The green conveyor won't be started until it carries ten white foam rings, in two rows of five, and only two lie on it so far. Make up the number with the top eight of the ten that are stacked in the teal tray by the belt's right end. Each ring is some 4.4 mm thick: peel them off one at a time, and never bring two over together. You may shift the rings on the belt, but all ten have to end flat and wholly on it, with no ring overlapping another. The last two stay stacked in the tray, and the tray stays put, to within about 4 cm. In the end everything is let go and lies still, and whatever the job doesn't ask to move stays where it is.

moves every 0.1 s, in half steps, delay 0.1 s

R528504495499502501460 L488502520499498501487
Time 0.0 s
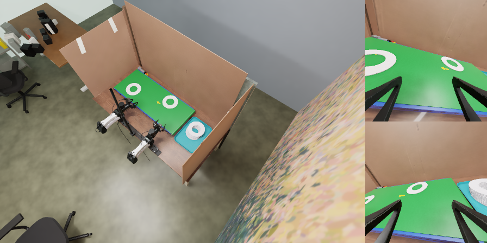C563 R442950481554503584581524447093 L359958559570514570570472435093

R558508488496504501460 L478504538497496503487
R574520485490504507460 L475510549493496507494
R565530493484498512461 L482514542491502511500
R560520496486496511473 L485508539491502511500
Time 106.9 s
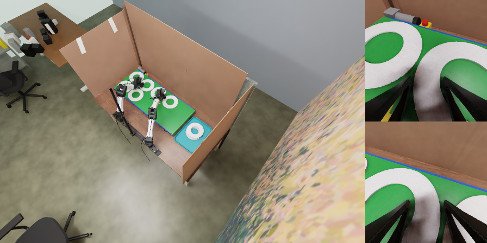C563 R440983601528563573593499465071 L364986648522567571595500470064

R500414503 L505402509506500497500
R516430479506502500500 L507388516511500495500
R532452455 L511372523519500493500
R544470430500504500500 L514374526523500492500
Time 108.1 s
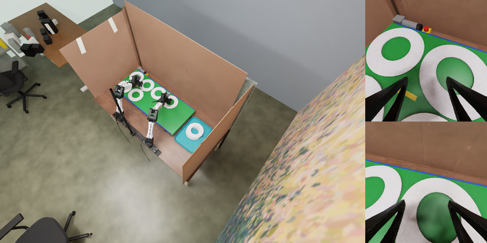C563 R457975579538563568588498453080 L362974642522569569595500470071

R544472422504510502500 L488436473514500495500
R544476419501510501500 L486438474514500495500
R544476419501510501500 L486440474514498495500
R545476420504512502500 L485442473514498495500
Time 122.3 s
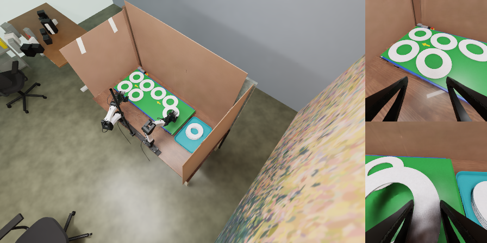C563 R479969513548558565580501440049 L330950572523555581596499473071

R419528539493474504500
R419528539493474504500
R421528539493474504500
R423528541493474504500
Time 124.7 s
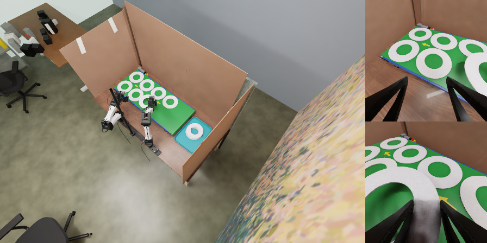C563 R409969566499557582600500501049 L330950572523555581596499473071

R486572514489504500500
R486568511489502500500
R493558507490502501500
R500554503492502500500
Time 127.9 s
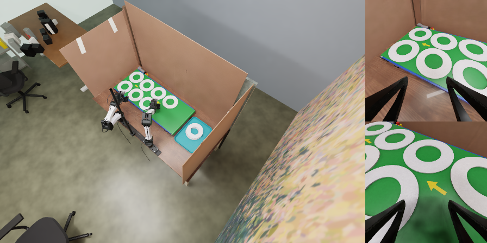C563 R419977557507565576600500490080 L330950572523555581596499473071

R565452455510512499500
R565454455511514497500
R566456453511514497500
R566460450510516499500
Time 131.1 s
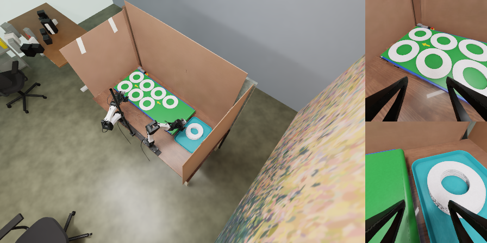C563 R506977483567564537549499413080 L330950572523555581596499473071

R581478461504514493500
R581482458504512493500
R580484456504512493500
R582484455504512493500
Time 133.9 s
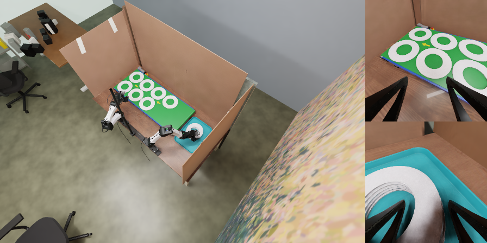C563 R542993456575562524531500405080 L330950572523555581596499473071

R504494499
R504494499
R504496499
R504496499
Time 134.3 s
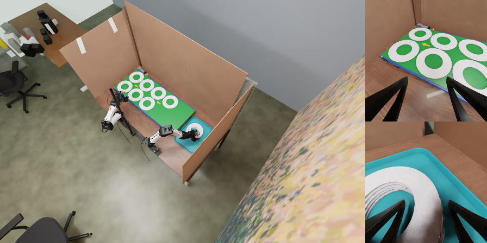C563 R543992456575562525532500405080 L330950572523555581596499473071

R504496502
R504498502
R504498502
R504496502
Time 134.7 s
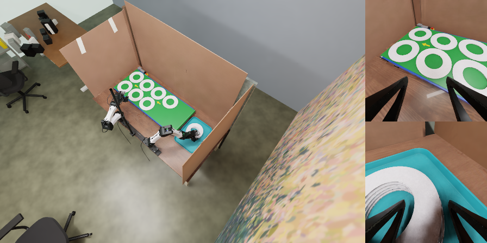C563 R543993456574562526533500405080 L330950572523555581596499473071

R506494500
R504494502
R504494502
R504494502
R503496500
hold
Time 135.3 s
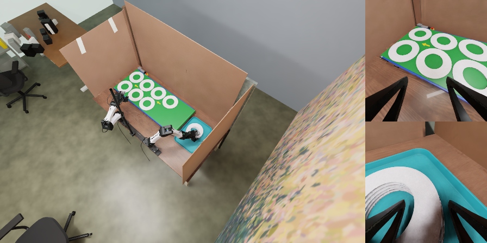C563 R543992456574561526533500405080 L330950572523555581596499473071

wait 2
R500500500500500500495
R500500500500500500495
R500500500500500500491
R500500500500500500491
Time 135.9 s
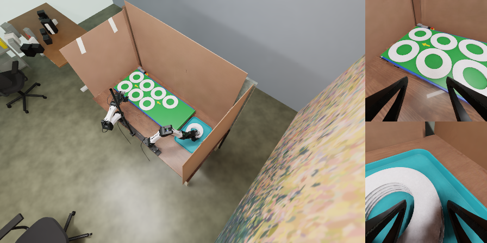C563 R543992456575561526533500405073 L330950572523555581596499473071

R500500500500500500491
R500500500500500500491
R500500500500500500491
R500500500500500500491
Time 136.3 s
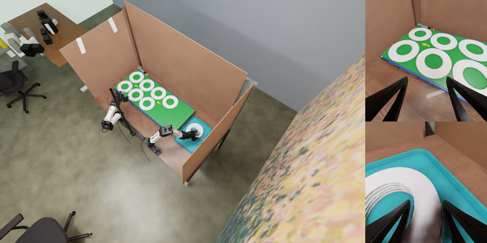C563 R543992456575561526533500405061 L330950572523555581596499473071

R500500500500500500491
R500500500500500500491
R500500500500500500491
R500500500500500500491
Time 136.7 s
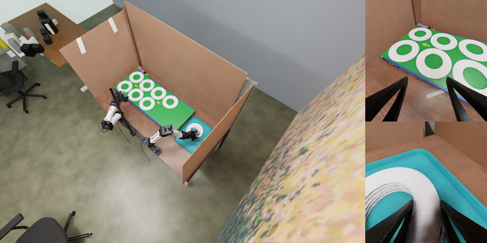C563 R543992456575561526533500405050 L330950572523555581596499473071

R500500500500500500495
R500500500500500500495
R500500500500500500495
R500500500500500500506
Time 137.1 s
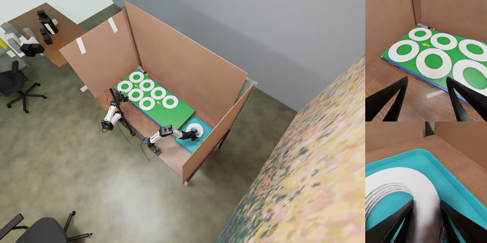C563 R543992456575561526533500405049 L330950572523555581596499473071

R500496500
R500492500500500497500
R500484500500500494500
R500478500502500493500
R496472498
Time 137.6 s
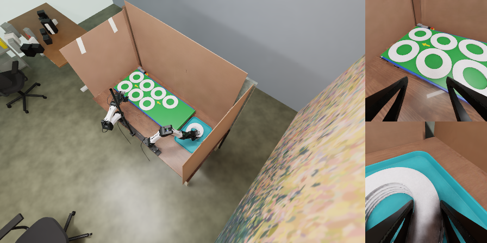C563 R544991456576560526533500405049 L330950572523555581596499473071

R493466498500500494500
R493450498500500497500
R493432498499500501500
R489414505499500501500
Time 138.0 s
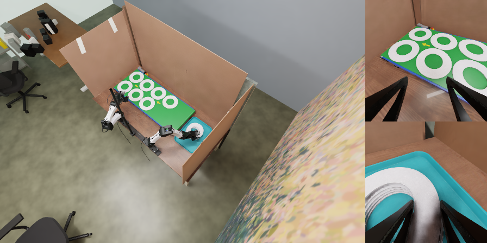C563 R544991456576560526533500405049 L330950572523555581596499473071

R495392513500500494500
R495386518502500490500
R491392520503500489500
R492416521502500490500
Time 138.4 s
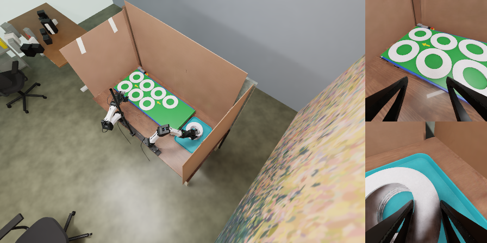C563 R541983456572565526533501406049 L330950572523555581596499473071

R494438517503500492500
R498454510502502493500
R498460507502502493500
R498460507502502493500
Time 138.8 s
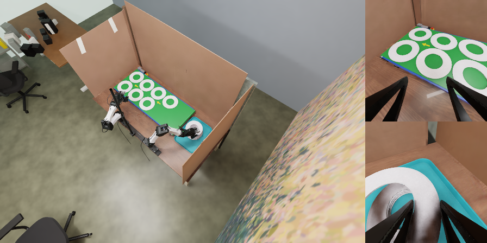C563 R540979458573563527534501406049 L330950572523555581596499473071

R497460506502502493500
R498464504500502494500
R497478503
R497494500
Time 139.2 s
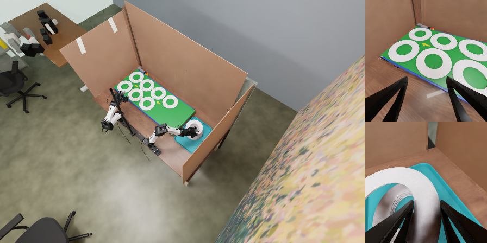C563 R540974458575561527533500406049 L330950572523555581596499473071

R499506499
R499506499
R497504500
R497504500
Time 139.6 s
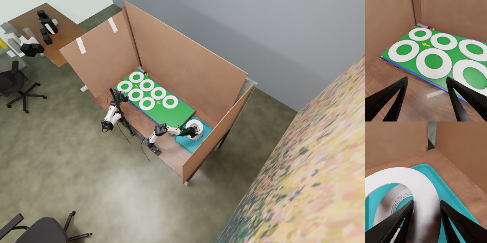C563 R540973458575561526533500406049 L330950572523555581596499473071

R497504500
R499504501
R499504501
R499504501
R499504499
R499504499
R499504499
hold
hold
R499504499
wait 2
R477504516501498501500
R451504533501496501500
R435498548500490500500
R435484554502486496500
R440478550502484493500
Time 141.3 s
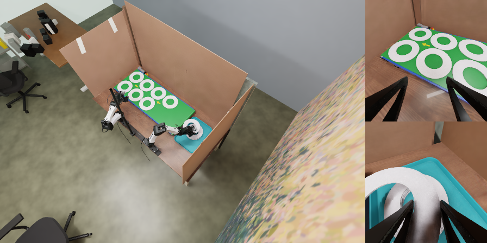C563 R533976463572564528536501407049 L330950572523555581596499473071

R438484548502484496500
R435492551500480497500
R434492552500478497500
R432492554502476496500
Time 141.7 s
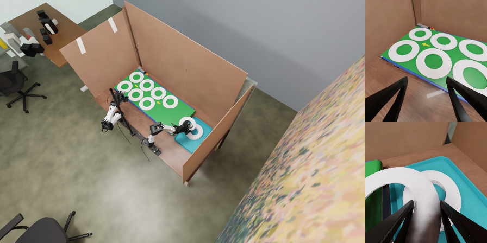C563 R521975471570563535544500410049 L330950572523555581596499473071

R432490557502474496500
R431490558503474497500
R431492558503472497500
R431492558503472497500
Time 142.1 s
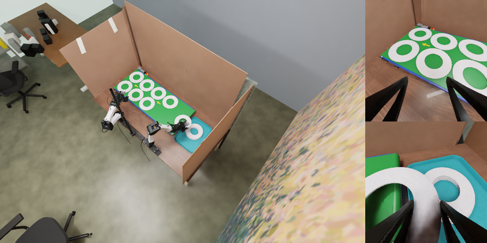C563 R510974479566562542554500416049 L330950572523555581596499473071

R429492559503470497500
R429492559503470497500
R428494558503470497500
R428494558501470499500
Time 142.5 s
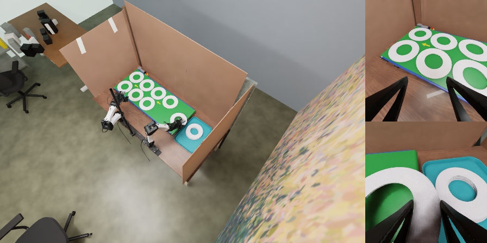C563 R499974488560562551565500424049 L330950572523555581596499473071

R427494556501470499500
R427494556501470499500
R424500554503470500500
R424502554501470501500
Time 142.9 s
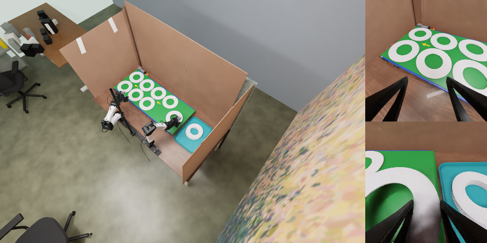C563 R488973497552561559575499434049 L330950572523555581596499473071

R424502554501472501500
R424498554503472500500
R424500551501472501500
R425500549501474501500
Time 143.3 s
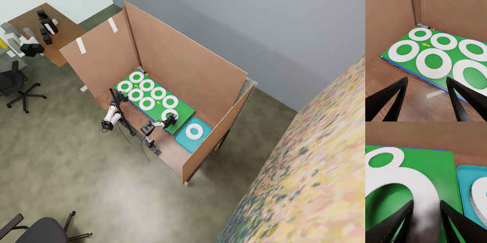C563 R478973504544561565583500444049 L330950572523555581596499473071

R425500552501476501500
R424502551501476501500
R427504548500478500500
R431506547500482500500
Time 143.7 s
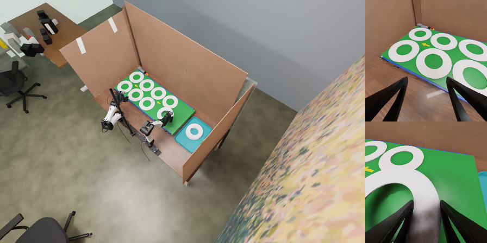C563 R464973514533561572591500458049 L330950572523555581596499473071

R431506547501484501500
R435512545501490501500
R443518541
R463524528
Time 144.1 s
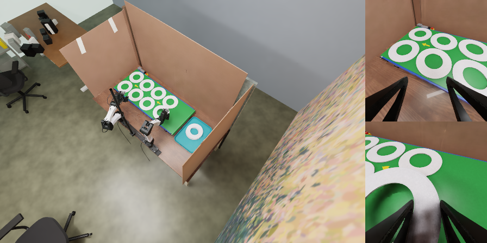C563 R452971523525559577595500469049 L330950572523555581596499473071

R476542518493504504500
R486548514494506503500
R484552512494506503500
R484550507493506504500
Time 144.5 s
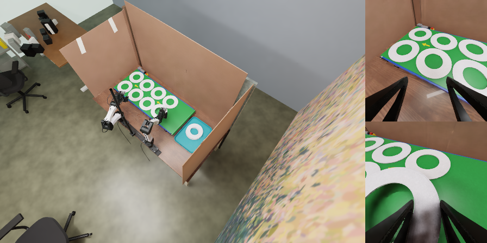C563 R447973527525558577595500470049 L330950572523554581596499473071

R490542501493504504500
R497538500494504503500
R501538499496504501500
R500544497494502503500
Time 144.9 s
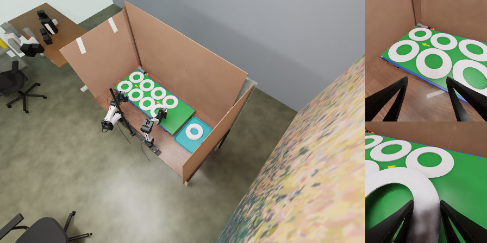C563 R445976529525559577595500469049 L330950572523554581596499473071

R497544494493502504500
R497542494493502504500
R499540496494502503500
R499536496494502503500
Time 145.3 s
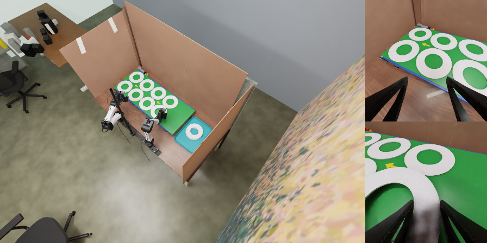C563 R445979529526559577595500468049 L330950572523554581596499473071

R499534496494502503500
R499528496494502503500
R499526496494502503500
R499526496494502503500
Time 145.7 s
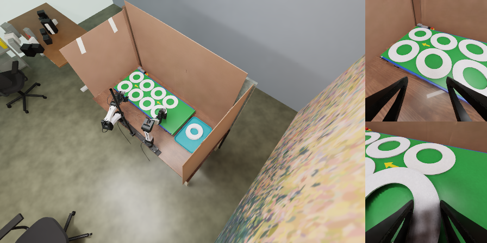C563 R445980529526559577595500468049 L330950572523554581596499473071

R499526496494500503500
R499520496
R499510499
hold
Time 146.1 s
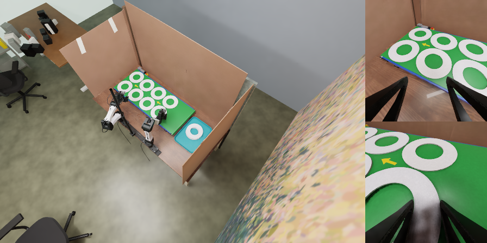C563 R445983528525561575595500468049 L330950572523554581596499473071

hold
hold
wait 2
R500478500500500500531
R500456500500500500531
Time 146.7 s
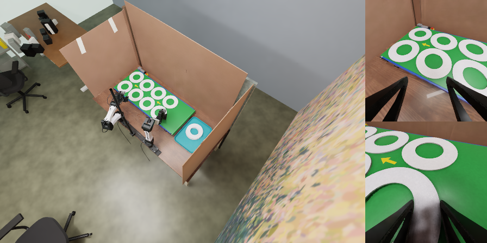C563 R445984528525562574595500468056 L330950572523554581596499473071

R501426504503500497517
R507398513510500496500
R535402505516504493500
R558422488516506493500
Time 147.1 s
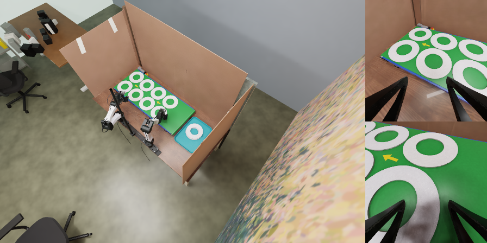C563 R444981525524567571595501468080 L330950572523554581596499473071

R573452466509510495500
R574464459507510496500
R569466456507510496500
R566470453507512496500
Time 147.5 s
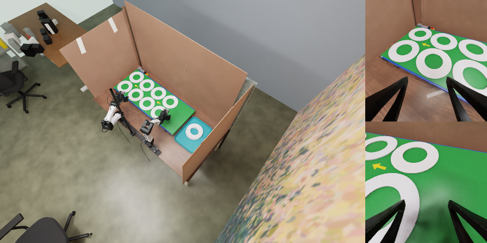C563 R454975521531564571592500460080 L330950572523554581596499473071

R565476449506512497500
R565482446503514497500
R565482446503514497500
R562484446503516497500
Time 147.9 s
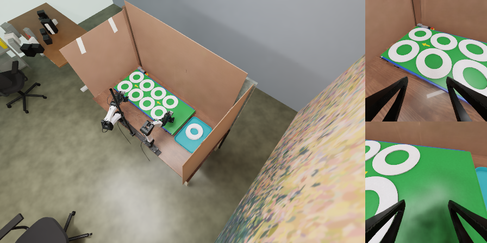C563 R468974512540563567586500449080 L330950572523554581596499473071

R563482448504516499500
R563484448504516499500
R566484448503518497500
R569486451503518497500
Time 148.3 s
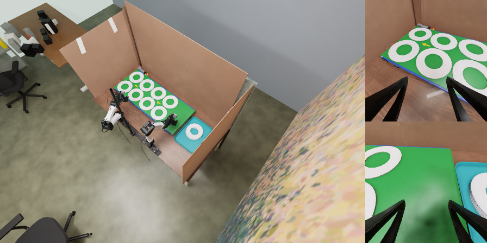C563 R479974502548562562579500439080 L330950572523554581596499473071

R572486451503520497500
R577486454503520497500
R580480456503520494500
R584478458503520494500
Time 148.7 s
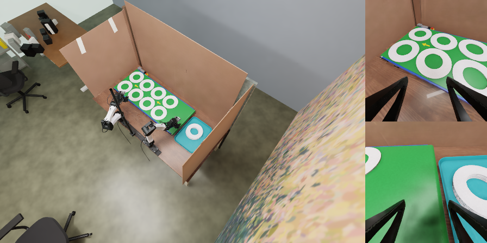C563 R488976493554564555571501429080 L330950572523554581596499473071

R584482455503522494500
R586484451503522494500
R585486449503524494500
R586486448503524494500
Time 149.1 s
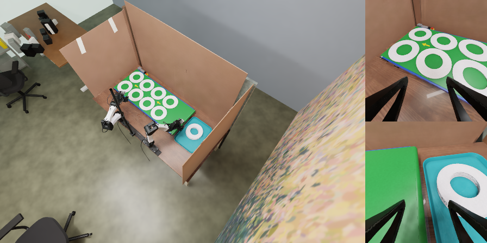C563 R498976486560564549563501422080 L330950572523554581596499473071

R589486448503524494500
R589488445503526494500
R587490444503526494500
R586492442502526496500
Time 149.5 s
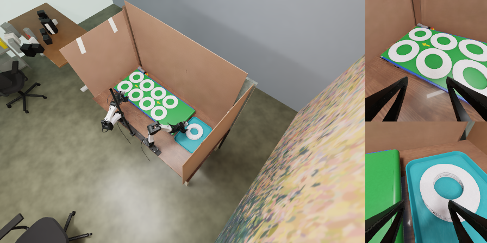C563 R511978477566563541552501414080 L330950572523554581596499473071

R588492441502524496500
R588492441500524494500
R586494440500522494500
R585496441500522494500
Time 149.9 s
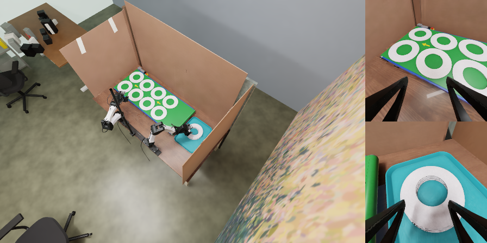C563 R523980469570563532541501409080 L330950572523554581596499473071

R586498440502516496500
R583500439502512496500
R559496457502508496500
R546506467
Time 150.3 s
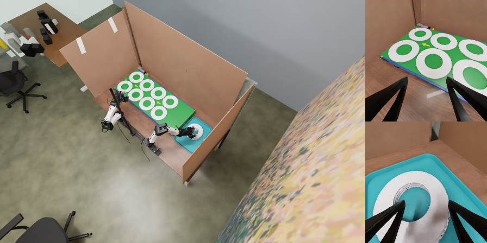C563 R535983460574562525532500405080 L330950572523554581596499473071

R543512475
R544514474
R533514479
R521508491500496494500
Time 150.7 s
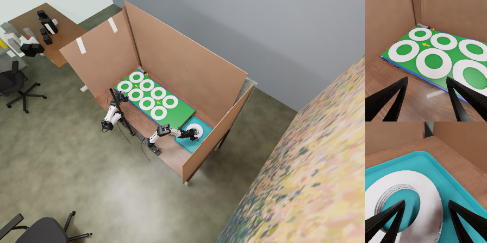C563 R540988456574563523530500405080 L330950572523554581596499473071

R517498498502494496500
R516500499502494496500
R514502497502496496500
R514500497
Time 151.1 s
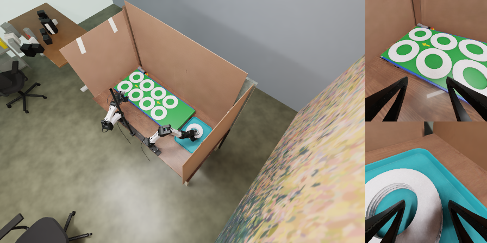C563 R540990455574563524531500405080 L330950572523554581596499473071

R513502496
R511504495
R510506496
R509508495
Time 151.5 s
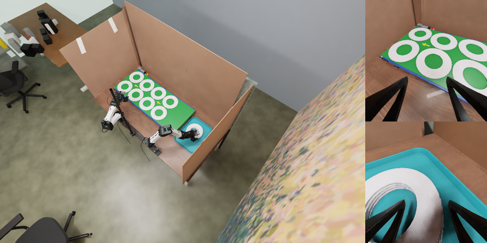C563 R541992456574562524531500405080 L330950572523554581596499473071

R509508495
R507506496
R506502494
R506498494
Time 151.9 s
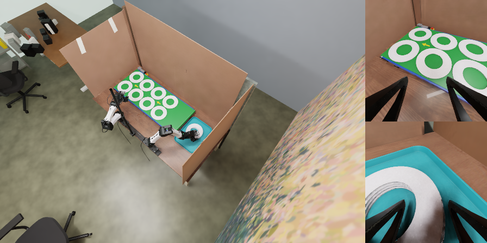C563 R541994456574562524531500405080 L330950572523554581596499473071

R506496494
R506496494
R506496494
R506496494
R506496497
R506496500
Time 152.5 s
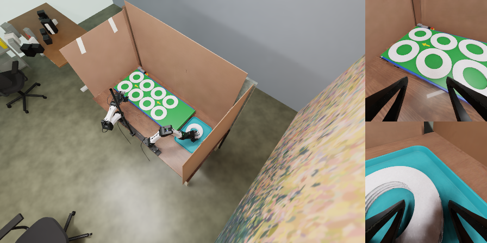C563 R541994455574562525531500405080 L330950572523554581596499473071

R504496502
R504494502
R504496502
R503496500
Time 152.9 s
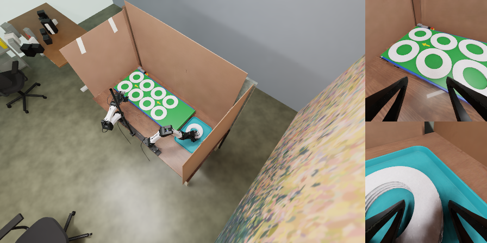C563 R542994455574562525532500405080 L330950572523554581596499473071

hold
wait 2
R500500500500500500495
R500500500500500500495
R500500500500500500491
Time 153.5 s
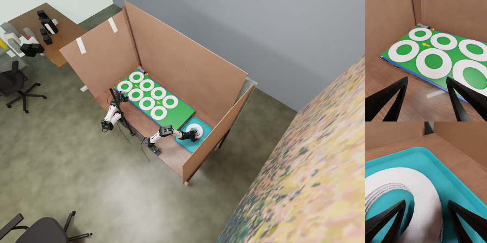C563 R542993455575561525532500405077 L330950572523554581596499473071

R500500500500500500491
R500500500500500500491
R500500500500500500491
R500500500500500500491
